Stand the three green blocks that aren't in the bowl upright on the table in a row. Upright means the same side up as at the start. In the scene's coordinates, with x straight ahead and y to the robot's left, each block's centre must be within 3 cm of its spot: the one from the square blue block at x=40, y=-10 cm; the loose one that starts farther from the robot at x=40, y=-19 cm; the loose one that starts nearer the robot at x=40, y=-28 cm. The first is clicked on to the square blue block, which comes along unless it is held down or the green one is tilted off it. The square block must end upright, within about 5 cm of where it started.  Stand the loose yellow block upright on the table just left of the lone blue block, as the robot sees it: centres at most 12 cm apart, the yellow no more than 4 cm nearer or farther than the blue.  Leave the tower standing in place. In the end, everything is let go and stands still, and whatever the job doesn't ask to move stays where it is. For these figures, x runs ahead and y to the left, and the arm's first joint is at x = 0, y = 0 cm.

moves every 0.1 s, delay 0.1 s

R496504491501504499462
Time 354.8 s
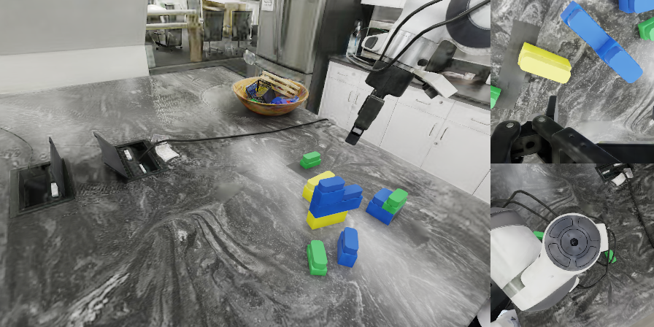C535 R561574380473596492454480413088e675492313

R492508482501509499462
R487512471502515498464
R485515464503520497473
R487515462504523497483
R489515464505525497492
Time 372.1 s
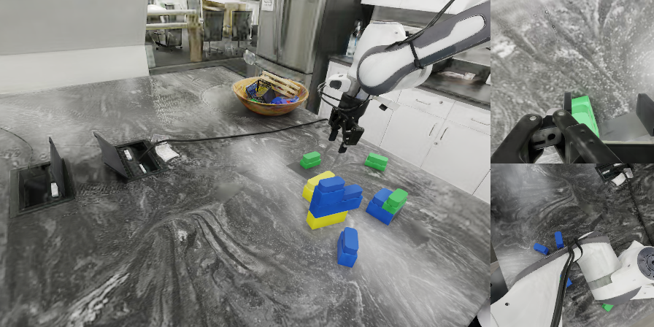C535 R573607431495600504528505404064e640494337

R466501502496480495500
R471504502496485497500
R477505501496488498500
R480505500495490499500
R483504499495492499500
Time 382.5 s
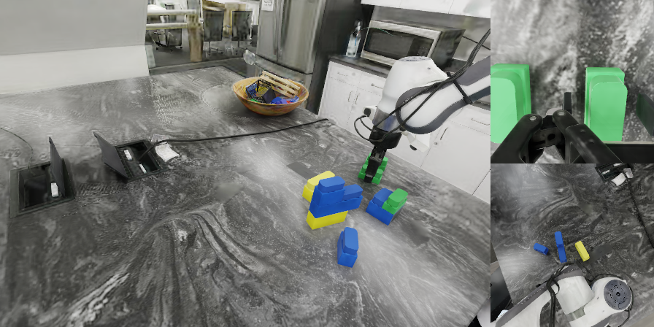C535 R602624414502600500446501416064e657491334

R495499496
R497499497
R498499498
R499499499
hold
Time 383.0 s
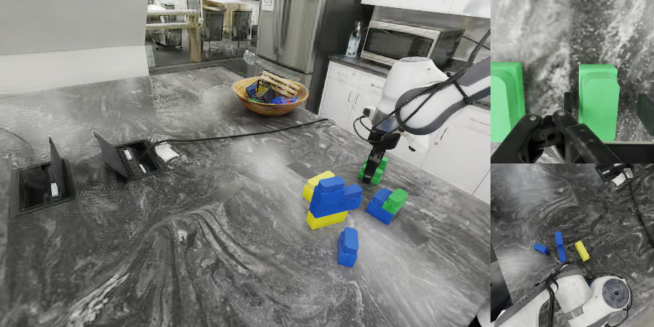C535 R600624414501600499445500416064e657491334

hold
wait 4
R501486500
R501472500
R501458495500499500500
R503447490
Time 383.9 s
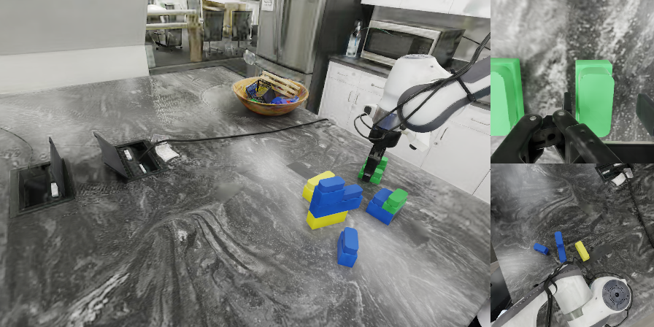C535 R599620413499600499445499416064e662491332

R506450485501491498500
R509456483501484498500
R511467480501478497500
R512476479501474497500
R513484477501472496500
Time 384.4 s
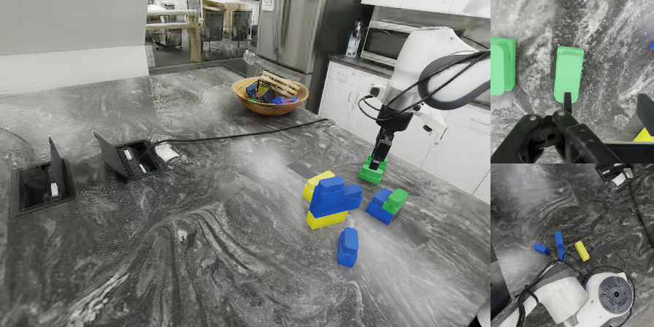C535 R597605406497600499461498408064e675492327

R512488477501472496500
R511490477501471496500
R510490477501471497500
R509490478502471497500
R509490478502471497500
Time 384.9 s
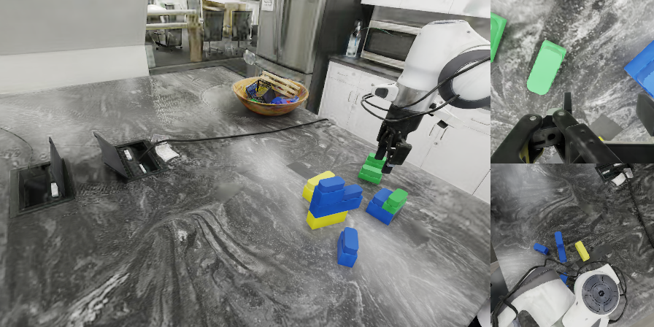C535 R597602398498600499494498400064e684494324

R509490478502471497500
R509490479502471497500
R509490479502471497500
R509491479502471497500
R509492479502471497500
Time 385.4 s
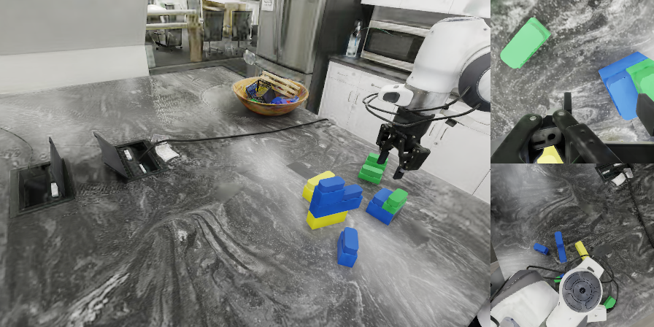C535 R597600389497600498528499404064e692498322

R509492478502471497500
R509493477502471497500
R509494477503471497500
R509495485503479497500
R509498488503483497500
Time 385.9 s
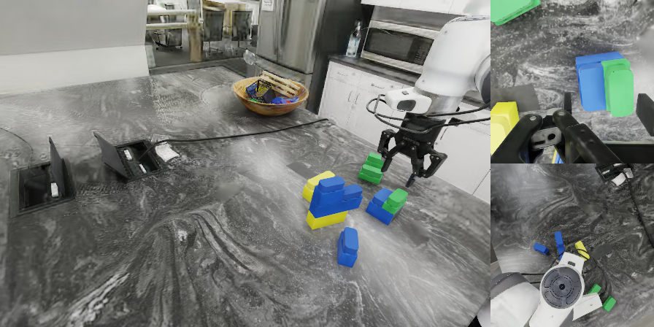C535 R597599379498600498557500418064e699501322

R509501491503486497500
R509502492503488497500
R509503493503489497500
R508501496503491497500
R508502500503494497500
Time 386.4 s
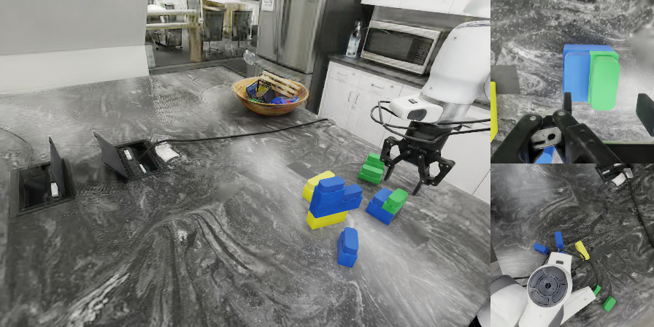C535 R597601374497600497567500426064e703504323

R507504504503496497500
R507505506503497497500
R506506507503497497500
R505504508503498497500
R504502509503498498500
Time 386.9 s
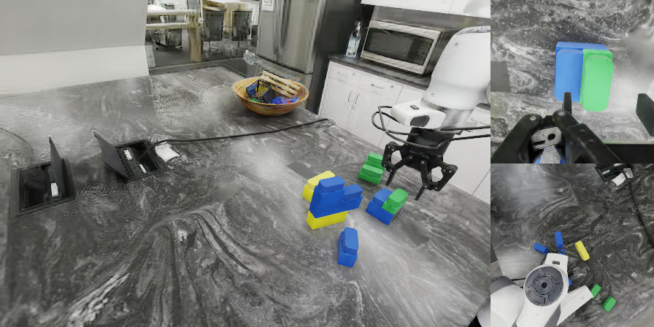C535 R598602372499600497569499427064e704504323

R503501510504498498500
R503500511504498498500
R503500511503498498500
R503500510503498498500
R502500509503499499500
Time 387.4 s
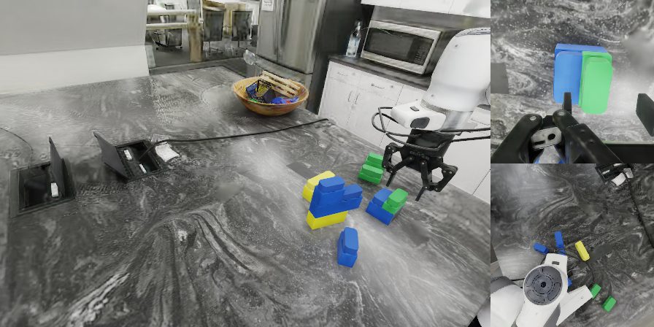C535 R599603373499600499570499428064e704504323

R501500507
R501500505
R500500504
R500500503
R500500502
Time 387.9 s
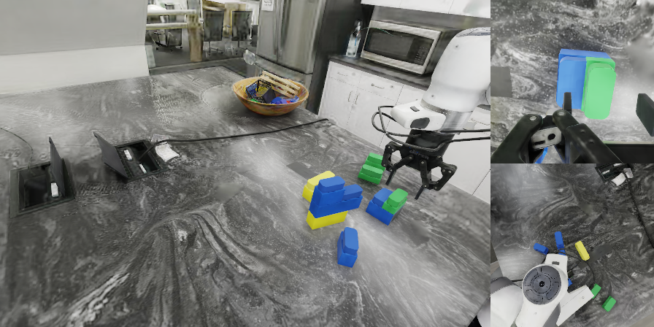C535 R599603374500600500570500429064e704504323

R500500502
hold
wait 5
R500506500500503500500
R500510500500506500500
R500513499499507500500
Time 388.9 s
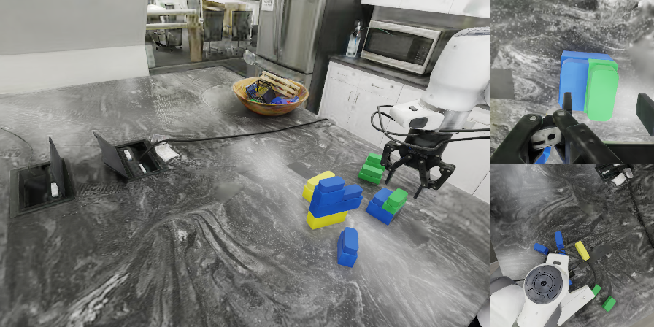C535 R599603375500600501569501428064e703503323

R500515497499507500500
R500515495499505500500
R500514495499504500500
R500512495500503500500
R501512495500503500500
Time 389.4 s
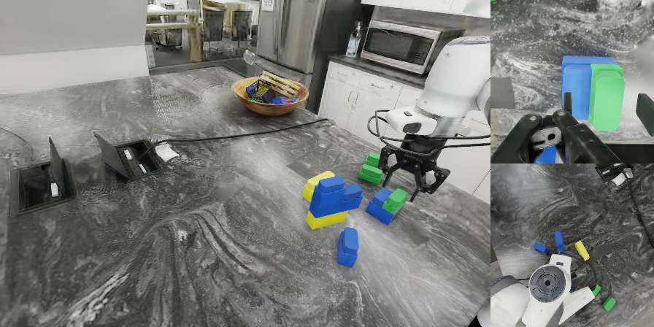C535 R599607376500600500566500425064e700502323

R501511495
R501509495500503500460
R501507496500502500460
R501505496500502500460
R501504496500502500460
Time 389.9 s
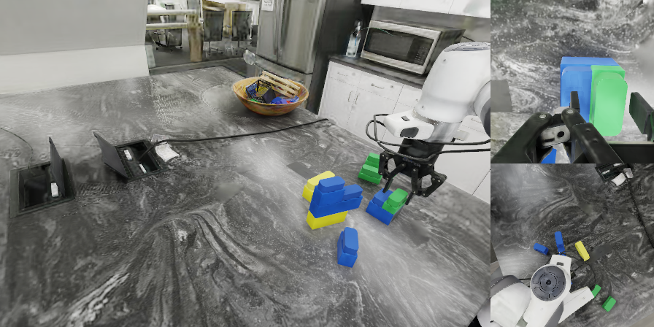C535 R599609375501600500566500425042e699501323

R501504496500502500460e506504504
R501504496500502501467e507504505
R500503496500501501476
R500503495500501500477
R500503494500500500477
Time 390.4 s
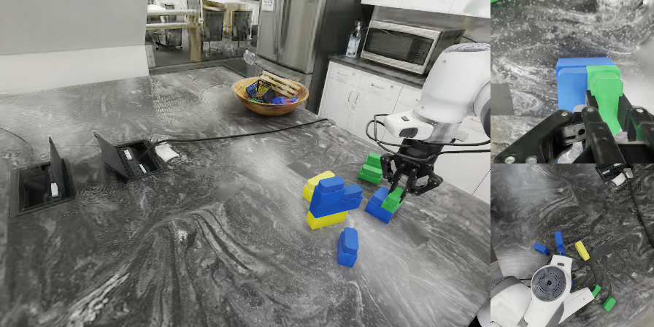C535 R599609376500600501564500423023e699501324

R500503494
R500503494
R500503494
R500503494
R500503494
R504512489497500499490
R509522485495500497490
R510525483489500492490
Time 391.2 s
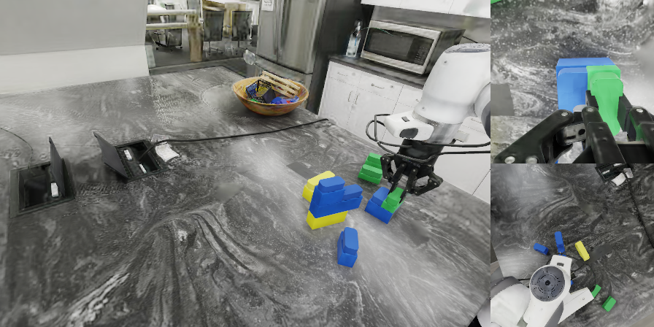C535 R599609376500600501564501423023e698501325

R511528482483500486490
R510527483477499481490
R509526484472499476490
R509526486471498473490
R508526487471498471490
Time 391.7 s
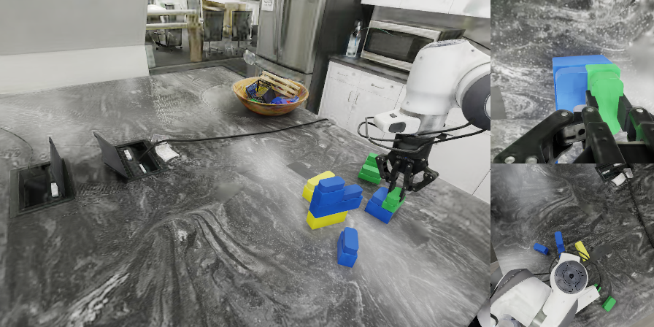C535 R599609376510598482563480425023e689498332

R505519491477498476490
R502513495484498480490
R499501499490498486490
R496491502493498491490
R496482501497499496490
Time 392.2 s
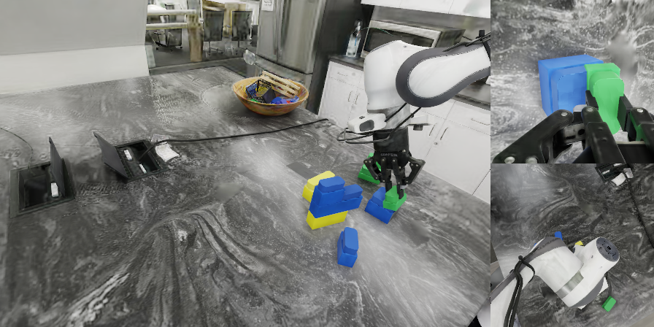C535 R598608376529590466557456431023e668492336

R497472501500499500490
R498467497505499506490
R500463494510498510490
R501467491508499510490
R502475489504500509490
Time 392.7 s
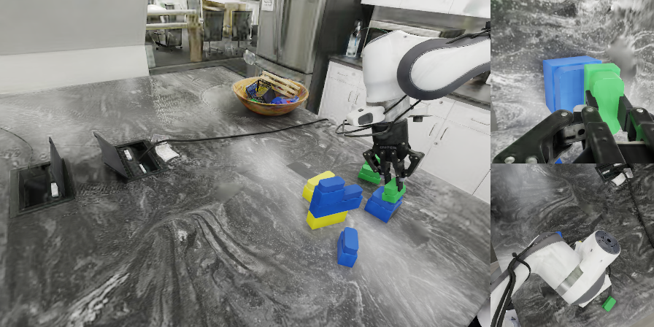C535 R597602378527593474559463428023e671493336

R503484490501500506490
R502490492500500504490
R501493493
R499494494
R499494496
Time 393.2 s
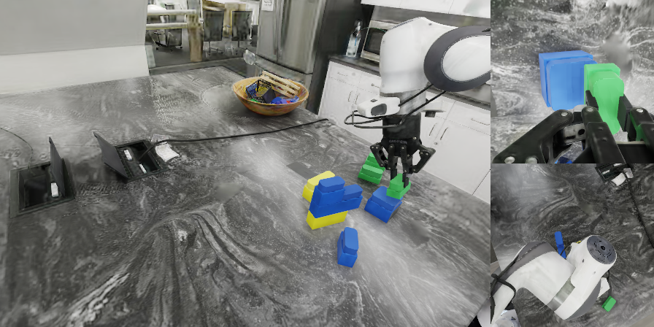C535 R598599376522594475560467427023e680495335

R500495497
R501496498
R502498499
R502499499
hold
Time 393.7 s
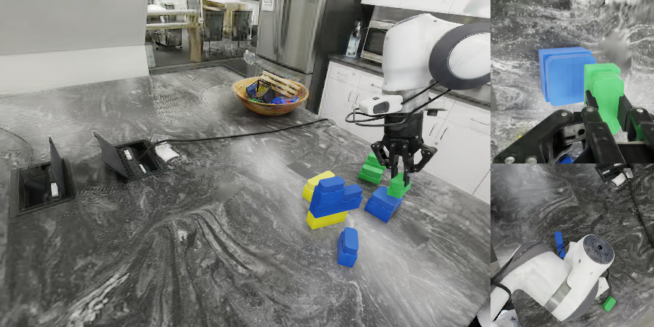C535 R598598376521595475561468427023e682495334

hold
hold
hold
hold
hold
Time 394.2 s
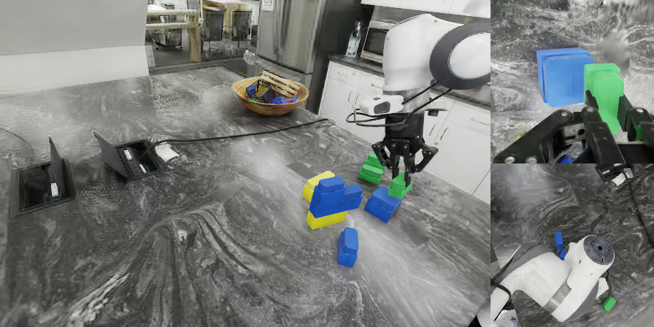C535 R598598376521594475561467428023e682495334

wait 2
R494499507501506500490
R490499514503513500490
R486499521505520500490
R483500526506524501490
R481502528507526501490
R480504528508527501490
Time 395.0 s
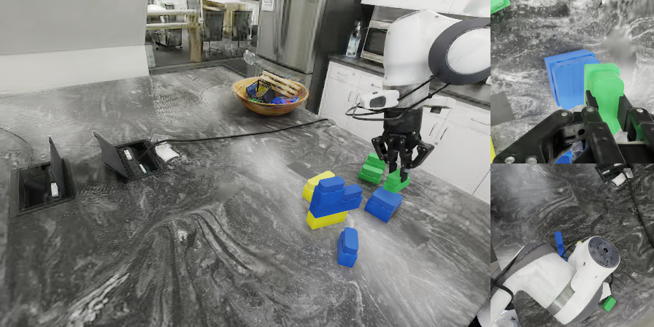C535 R596597380517596476544471415023e681495334

R480504528508527501490
R480504527508527501490
R480504526508527501490
R480504525508527501490
R481505525508527501490
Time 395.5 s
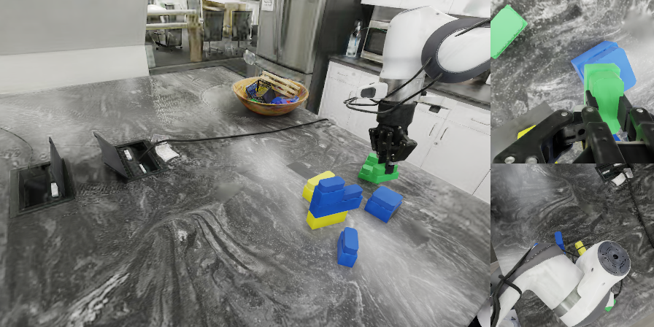C535 R592597388509598481514480403023e678493333

R481507524508527501490
R484512523508527501490
R486517521508527500490
R489523518508527500490
R491528515508526500490
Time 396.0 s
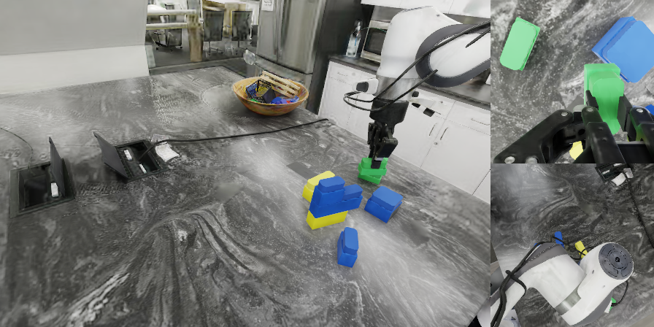C535 R588599395504599488482489402023e674492331

R493531512508526501490
R495533510509526501490
R498536509508524501490
R500537508508521500490
R501529508507515499490
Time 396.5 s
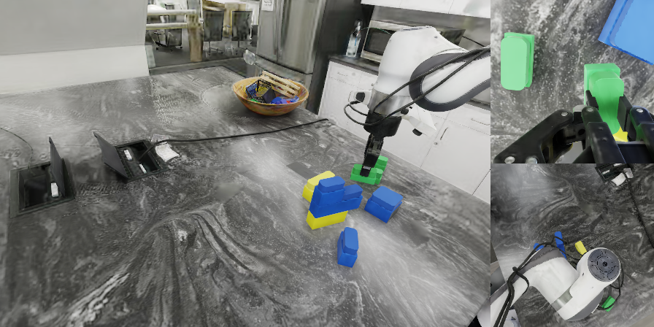C535 R586609397500600495452495412023e670491330

R501527508505508499490
R500525507504504499490
R499522508504502500490
R500521507503501500490
R500519507
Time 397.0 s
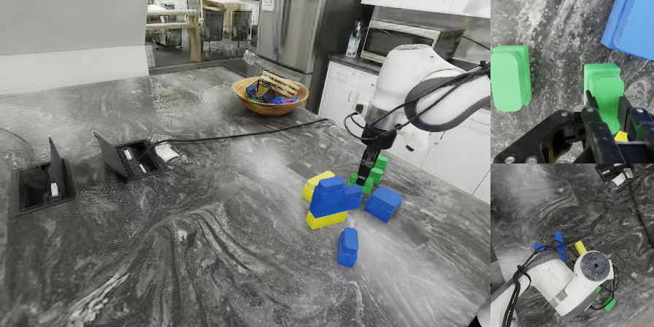C535 R586616397500600498446498416023e666491331

R500515507
R500514507
R499515506
R499513506
R497509503501500501540
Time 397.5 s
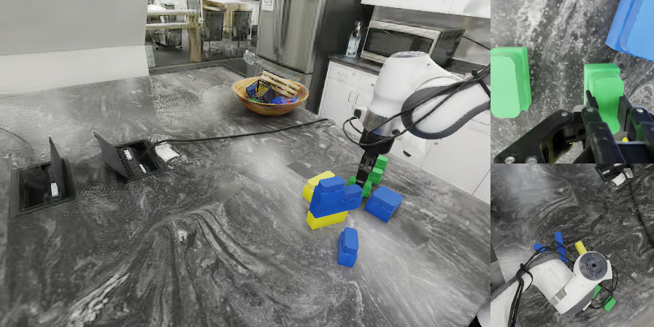C535 R587619398501600499446500416023e664491331

R494505501501500501540
R494504501501500501540
R494504501501500501532
R494504501501501501523
R495505501501501501515
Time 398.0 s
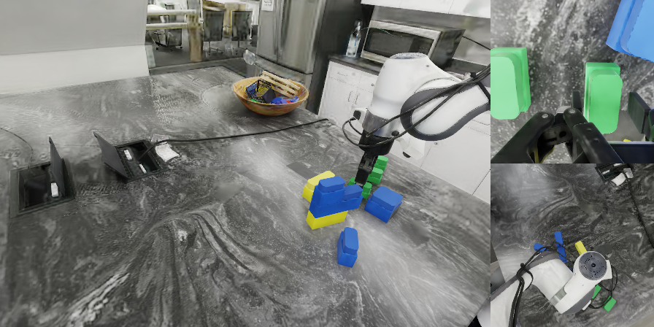C535 R587619398501600499446500416058e663491331

R495505501501501501506
R496505501
R497505501
R498504500
R499502500
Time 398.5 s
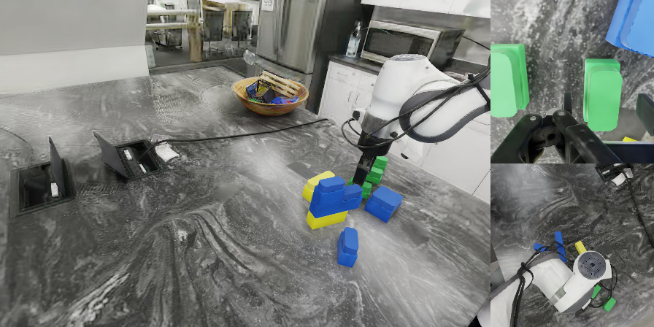C535 R586620398500600500445500416064e662491331

hold
hold
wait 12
R499487500
R499475500
R495466500
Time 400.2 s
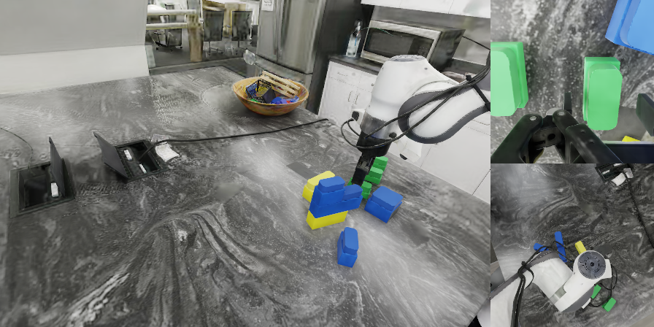C535 R584618398499600500445500416064e662491331

R493462499
R492468499500492498500
R492476499500484497500
R493485499500477497500
R493490501500474496500
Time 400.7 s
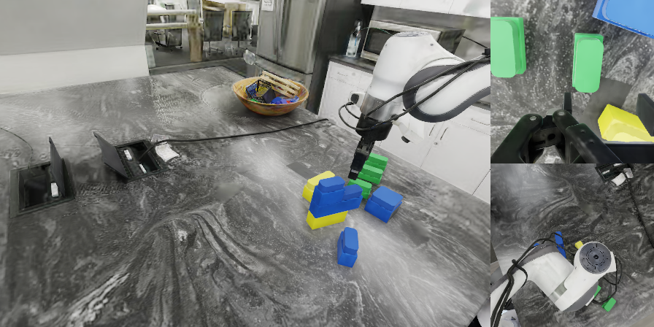C535 R579607398497600500454499411064e667491330

R494493502500473496500
R494494503500473496500
R494496504500472496500
R493498505500472496500
R493499506500472496500
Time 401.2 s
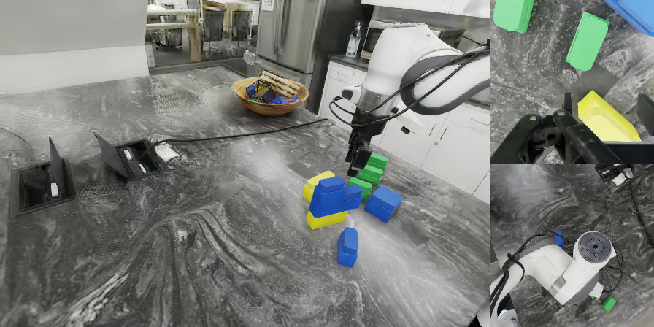C535 R574604397497600501484500401064e666491331

R492501506500473495500
R491501506499473495500
R491501506499473495500
R490501507500472496500
R490501507500472496500
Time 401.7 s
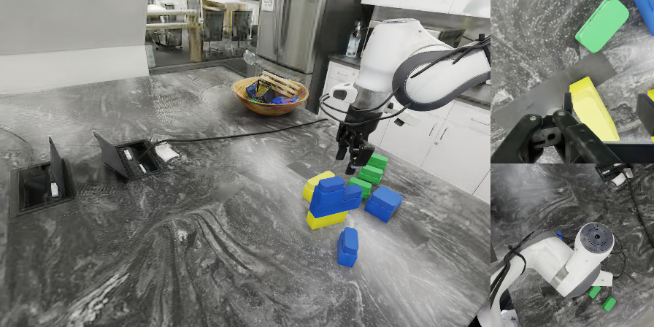C535 R570603397497600501517501401064e663491332

R489502506500472496500
R489502506500473496500
R489503506500475496500
R490503507500478496500
R491504507500481495500
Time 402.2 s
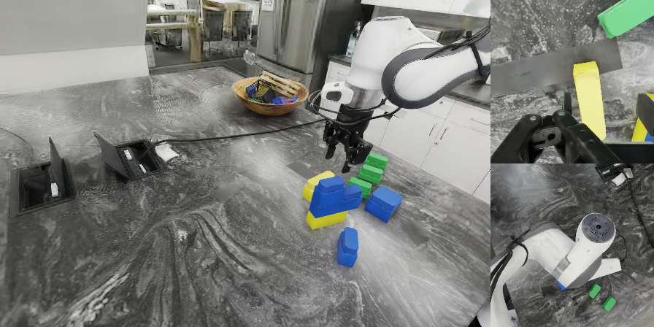C535 R564602397496600501546502411064e658491333

R494504507500486495500
R497507506499490496500
R498509506499494496500
R500511506499496496500
R500509506500497496500
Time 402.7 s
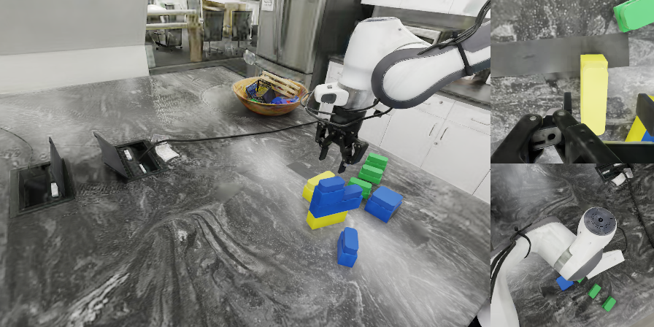C535 R562603397497600500555501417064e654491333

R501507506500497497500
R501505506500498497500
R501504506500498498500
R501504506500498498500
R501504506500498498500
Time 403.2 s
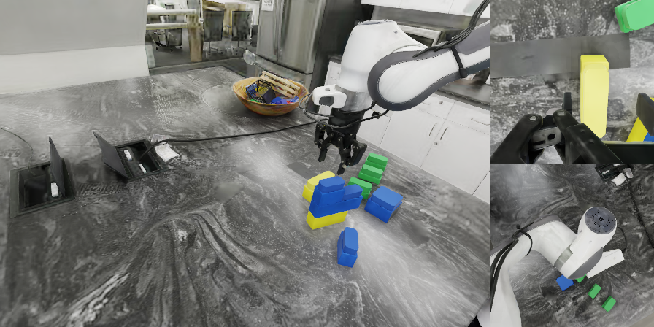C535 R562604397498600500556501417064e652491333

R501504505
R501503504
R501502502
hold
hold
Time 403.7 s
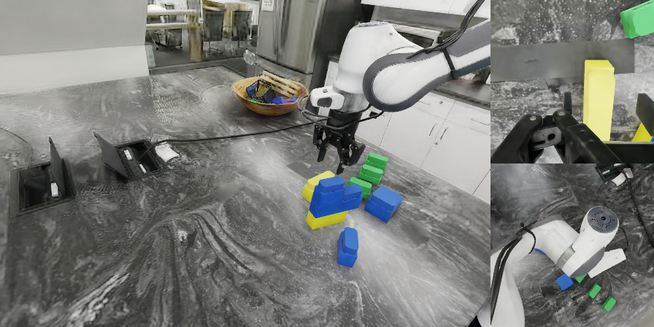C535 R562606399500600500557500418064e650491333

R501498498
R501498498
R501499499
R501499499
hold
